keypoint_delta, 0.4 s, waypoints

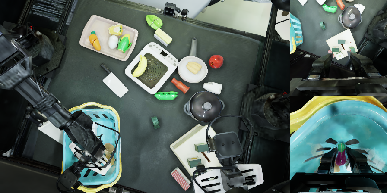R -212 725 -138, -30 89 -35, -78 -2 62, 27. L 173 529 -109, -3 97 22, 98 -2 20, 49. Camera 750, -1 99 14, 100 1 0

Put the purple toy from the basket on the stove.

R500500500490500508509500493 L500493500499502498491499496
